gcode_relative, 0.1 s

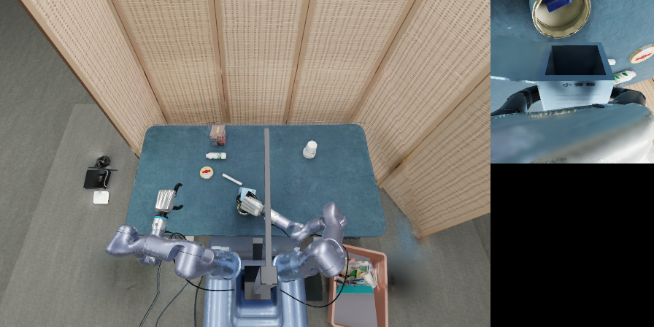R 348 43 120, 70 17 -69, 5 96 29, 68, tips -1 87 129, -10 143 143, -21 78 98, -34 85 78, -49 82 69. L 315 366 200, 47 -40 -79, 86 1 51, 90, tips -11 73 138, -1 151 141, 12 80 93, 28 85 80, 45 83 72. Camera -127 32 1411, 46 2 -89, 2 -100 -1

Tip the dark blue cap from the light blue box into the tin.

T1 G91 G1 X3.0 Y-4.5 Z0.1 A2.3 B2.5 C-1.7 S23.0
T2 G91 G1 X0.0 Y0.0 Z0.0 A0.0 B0.0 C0.0 S96.0
